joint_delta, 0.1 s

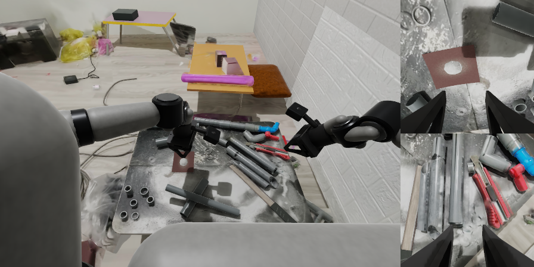R joints 5 73 0 -139 44 54 -22, 456 -208 132, 37 40 -84, 72 -69 -1, 30. L joints -47 47 -66 -114 -24 45 -72, 458 122 108, 0 0 -100, -98 20 0, 41. Torso joints 160. Base. Camera 63 58 611, 68 2 -73, 1 -100 -2

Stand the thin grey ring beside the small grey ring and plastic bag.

L499454505520496519492501 B500500500
